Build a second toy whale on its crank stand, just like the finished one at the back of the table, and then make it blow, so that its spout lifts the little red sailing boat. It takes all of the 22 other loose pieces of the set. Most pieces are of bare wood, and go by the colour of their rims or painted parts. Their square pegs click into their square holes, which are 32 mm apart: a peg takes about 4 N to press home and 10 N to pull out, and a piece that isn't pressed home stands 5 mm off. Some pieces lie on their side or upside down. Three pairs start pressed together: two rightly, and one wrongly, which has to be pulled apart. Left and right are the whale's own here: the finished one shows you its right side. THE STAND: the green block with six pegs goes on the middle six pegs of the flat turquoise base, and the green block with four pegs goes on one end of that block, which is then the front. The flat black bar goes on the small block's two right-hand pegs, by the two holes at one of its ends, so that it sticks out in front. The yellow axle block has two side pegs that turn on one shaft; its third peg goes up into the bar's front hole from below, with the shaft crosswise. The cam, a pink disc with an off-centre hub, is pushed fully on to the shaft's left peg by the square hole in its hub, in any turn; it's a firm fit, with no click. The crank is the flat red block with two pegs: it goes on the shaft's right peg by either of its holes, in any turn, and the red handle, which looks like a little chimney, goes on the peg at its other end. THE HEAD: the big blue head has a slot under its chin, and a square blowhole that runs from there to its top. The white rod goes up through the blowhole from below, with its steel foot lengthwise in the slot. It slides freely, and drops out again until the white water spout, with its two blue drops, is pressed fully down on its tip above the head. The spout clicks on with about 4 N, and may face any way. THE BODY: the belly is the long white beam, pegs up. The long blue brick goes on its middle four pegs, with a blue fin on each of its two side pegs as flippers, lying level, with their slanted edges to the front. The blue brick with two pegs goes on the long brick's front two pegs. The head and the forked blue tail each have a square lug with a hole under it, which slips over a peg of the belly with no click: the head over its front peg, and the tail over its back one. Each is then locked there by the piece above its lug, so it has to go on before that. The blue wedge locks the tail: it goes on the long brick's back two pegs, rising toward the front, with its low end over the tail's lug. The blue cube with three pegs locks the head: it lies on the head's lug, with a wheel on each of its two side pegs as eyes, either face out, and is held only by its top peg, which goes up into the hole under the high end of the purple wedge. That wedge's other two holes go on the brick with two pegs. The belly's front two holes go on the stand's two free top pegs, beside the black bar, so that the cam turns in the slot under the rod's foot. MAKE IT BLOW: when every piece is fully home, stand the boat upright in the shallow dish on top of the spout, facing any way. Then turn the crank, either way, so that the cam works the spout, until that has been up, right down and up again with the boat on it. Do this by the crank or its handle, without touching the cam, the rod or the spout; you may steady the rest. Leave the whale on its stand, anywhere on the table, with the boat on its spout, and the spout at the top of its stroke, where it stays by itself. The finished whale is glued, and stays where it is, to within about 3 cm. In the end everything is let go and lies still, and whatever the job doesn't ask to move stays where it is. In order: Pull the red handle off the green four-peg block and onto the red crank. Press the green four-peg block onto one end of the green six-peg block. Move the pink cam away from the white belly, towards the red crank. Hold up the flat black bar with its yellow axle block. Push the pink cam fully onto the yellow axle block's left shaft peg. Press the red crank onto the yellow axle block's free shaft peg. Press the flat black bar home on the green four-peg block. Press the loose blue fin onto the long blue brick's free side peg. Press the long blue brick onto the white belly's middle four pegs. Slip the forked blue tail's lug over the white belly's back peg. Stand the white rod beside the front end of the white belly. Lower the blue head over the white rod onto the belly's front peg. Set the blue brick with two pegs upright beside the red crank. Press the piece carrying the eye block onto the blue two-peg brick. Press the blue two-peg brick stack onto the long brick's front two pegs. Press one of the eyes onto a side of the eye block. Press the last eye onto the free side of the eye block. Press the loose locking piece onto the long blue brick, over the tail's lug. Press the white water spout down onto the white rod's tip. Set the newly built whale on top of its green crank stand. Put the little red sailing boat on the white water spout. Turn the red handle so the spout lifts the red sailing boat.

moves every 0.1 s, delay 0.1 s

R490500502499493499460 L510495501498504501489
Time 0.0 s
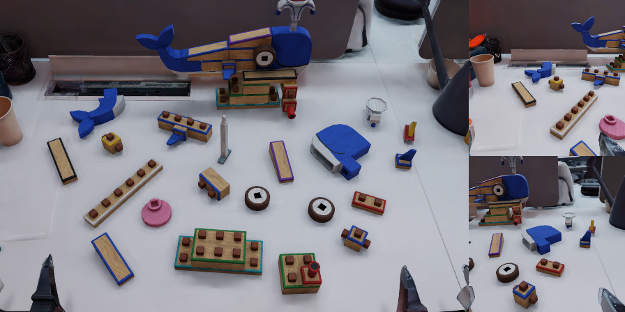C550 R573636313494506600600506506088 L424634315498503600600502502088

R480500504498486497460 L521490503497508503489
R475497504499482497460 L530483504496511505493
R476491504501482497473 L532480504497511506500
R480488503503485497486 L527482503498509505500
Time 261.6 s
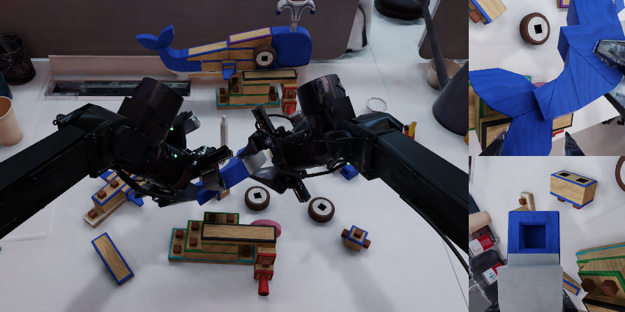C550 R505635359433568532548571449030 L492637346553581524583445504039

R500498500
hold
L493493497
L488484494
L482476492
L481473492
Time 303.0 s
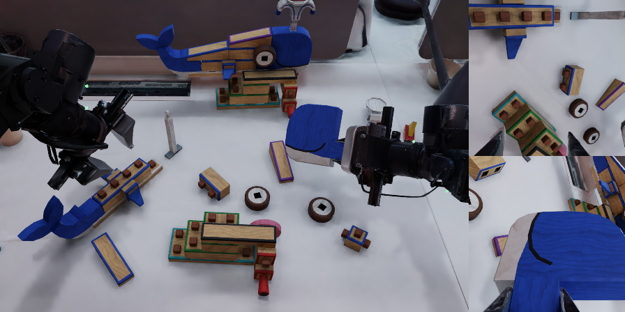C550 R548641372431550553509434574032 L458626356523591535552458574044

R486471488513486485490 L528491508492484486500
R485472488513486485490 L528491508491484487500
R484472488513485485490 L529492508491484487500
R482474490513485485490 L529493507491483487500
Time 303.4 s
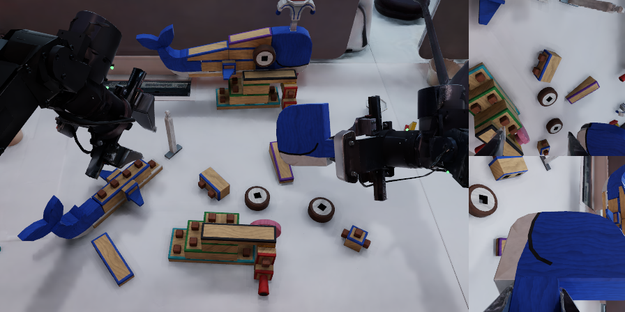C550 R543634368434558548483426565032 L468623360531589533530458586044

R480476491513485485490 L529492507491483487500
R478479493513486485490 L529492508492483486500
R477480495513486485490 L529493508491484486500
R476483498513486485490 L529497509491484487500
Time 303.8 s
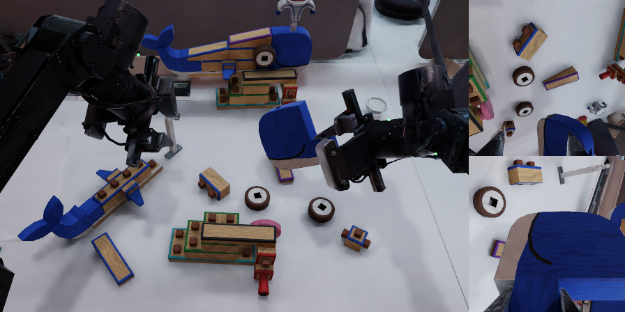C550 R536630365438566544457426551032 L478620365538587533505463593044

R475485500513486486490 L528500509491484487500
R475492502512486486490 L522507506494490492500
R476496504511487485490 L516511505497495496500
R476496506512487485490 L509506503
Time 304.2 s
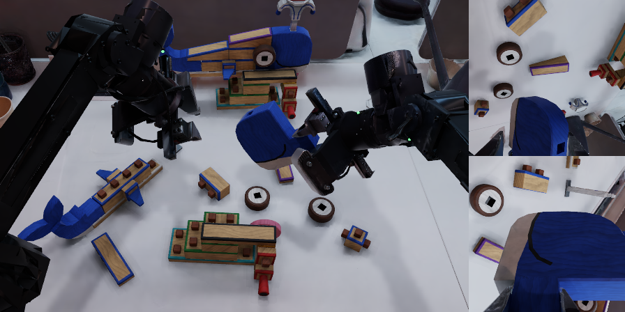C550 R527628365445572542435431533032 L486623368542585531489470595044

R476496507512487486490 L504502502
R476496508512486486490 L502499500
R476497508512486486490 L501498500
R476497507512487485490 L501498500
